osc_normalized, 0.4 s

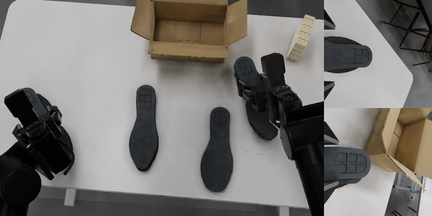R 633 -166 96, 65 33 -68, 46 -89 1, 57. L 431 375 127, 51 49 -71, 69 -73 0, 78. Camera 142 6 1094, 36 5 -93, 15 -99 0

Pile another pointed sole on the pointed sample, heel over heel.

[-0.162, 0.298, -0.011, 0.018, -0.010, -0.092, 0.50, 0.000, 0.000, 0.000, 0.000, 0.000, 0.000, -0.49]
